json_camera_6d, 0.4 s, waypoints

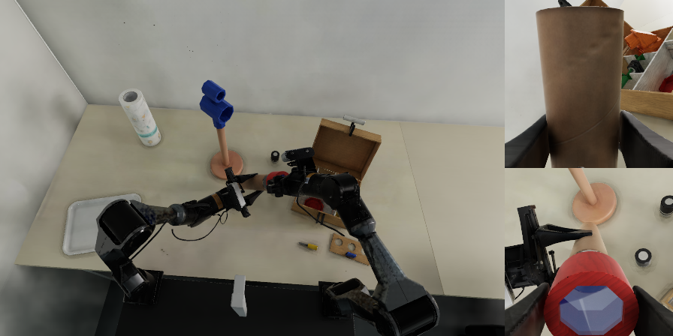R 80 39 810, -47 -1 88, 88 -15 46, 61. L 11 48 929, 83 -39 40, 35 92 16, 50. Camera 1021, 1 -48 -88
{"right": {"position": [0.080, 0.039, 0.810], "rotation": [-0.126, -0.989, -0.076, 0.875, -0.146, 0.461], "gripper": 0.061}, "left": {"position": [0.011, 0.048, 0.929], "rotation": [0.430, -0.012, -0.903, 0.354, 0.922, 0.156], "gripper": 0.050}}

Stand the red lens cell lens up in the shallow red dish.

{"right": {"position": [0.081, 0.041, 0.807], "rotation": [-0.129, -0.988, -0.080, 0.875, -0.151, 0.460], "gripper": 0.020}, "left": {"position": [0.011, 0.048, 0.929], "rotation": [0.431, -0.010, -0.902, 0.353, 0.922, 0.158], "gripper": 0.008}}
